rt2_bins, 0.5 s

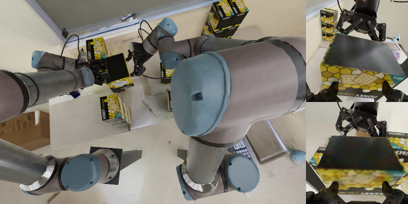R 485 156 483, -17 67 -73, 96 29 4, 88. L 452 256 482, 9 -77 -63, -94 -28 21, 88. Camera 83 1 1175, 29 4 -96, -1 -100 -4

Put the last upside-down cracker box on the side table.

0 132 107 120 128 128 128 0 132 108 120 130 128 128 0
